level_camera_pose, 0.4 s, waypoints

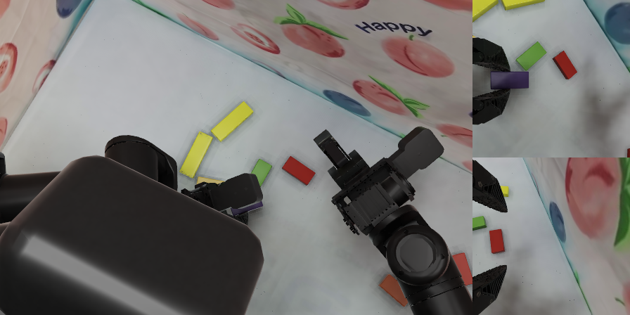R 185 1036 179, -4 91 42, 64 34 -69, 81. L 8 1121 102, 44 89 14, 30 0 -95, 29. Camera 1168, 0 99 17, 100 0 0
R546759295496591542564534431081 L502780276544589514530500405029

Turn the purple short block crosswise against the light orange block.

R546759295497591542564534431080 L501780276545589508519500402018
